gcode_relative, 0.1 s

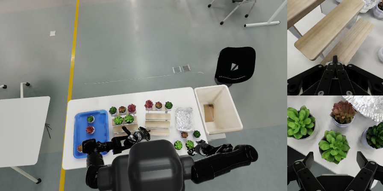R 163 -359 71, 29 20 -94, 57 -82 0, 88. L 288 -31 69, 37 -53 -76, -82 -57 0, 0. Camera 24 4 1356, 41 0 -91, -4 -100 -1

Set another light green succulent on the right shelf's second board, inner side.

T1 G91 G1 X1.5 Y1.0 Z-5.1 A0.0 B0.0 C0.0 S88.4
